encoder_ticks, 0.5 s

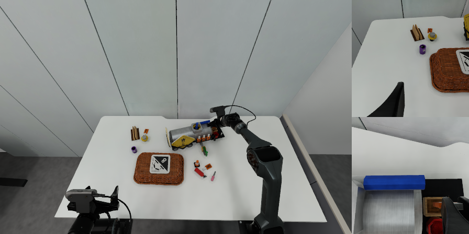R joints 10 125 -98 -4 32 -3, 550 -206 147, 54 14 -83, 25 -97 1, 9. L joints 1 1 -31 0 63 1, 110 316 311, 86 4 -52, 2 -100 -4, 100. Camera -60 24 955, 63 2 -77, 1 -100 -2
2165,3470,932,1997,2416,2018,9,2064,2061,1693,2046,2759,2061,100

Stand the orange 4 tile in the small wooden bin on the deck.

2165,3480,931,1990,2412,2022,0,2064,2061,1693,2046,2759,2061,100
